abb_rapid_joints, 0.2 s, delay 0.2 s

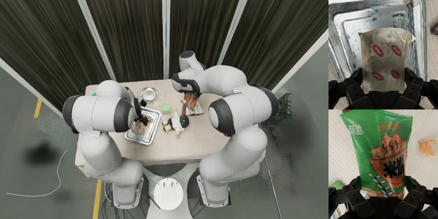R joints 5 7 9 -129 -13 127 4, 489 -152 171, -10 -19 -98, -44 -88 21, 78. L joints -13 5 4 -157 -28 154 1, 355 186 46, -12 -18 -98, -45 -86 22, 71. Camera -160 25 1168, 48 0 -88, -2 -100 -1
T_ROB_R: MoveAbsJ [5.5,6.8,9.5,-128.6,-12.5,126.5,4.5], vmax, fine, tool0;
T_ROB_R: g_MoveTo 78.1;
T_ROB_L: MoveAbsJ [-12.5,5.4,4.3,-157.0,-27.8,154.1,0.7], vmax, fine, tool0;
T_ROB_L: g_MoveTo 70.9;

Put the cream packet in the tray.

T_ROB_R: g_MoveTo 78.0;
T_ROB_L: MoveAbsJ [-12.3,6.8,3.6,-156.7,-30.4,155.9,4.0], vmax, fine, tool0;
T_ROB_L: g_MoveTo 71.0;
